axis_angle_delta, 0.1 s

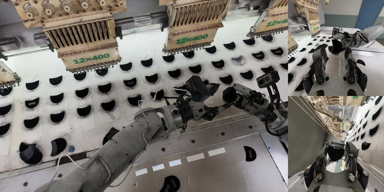R 418 -175 151, 69 69 23, 21 11 -97, 54. L 397 -134 157, 12 -99 11, -99 -12 3, 54. Camera 184 171 697, 45 -11 -89, -24 -97 0

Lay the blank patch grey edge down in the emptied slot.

right position: 0.7 -2.1 -0.7; rotation: -1.00 -0.08 -0.06 8.6; gripper: 5.0
left position: 0.1 1.9 0.0; rotation: 0.96 -0.11 -0.27 7.3; gripper: 5.5
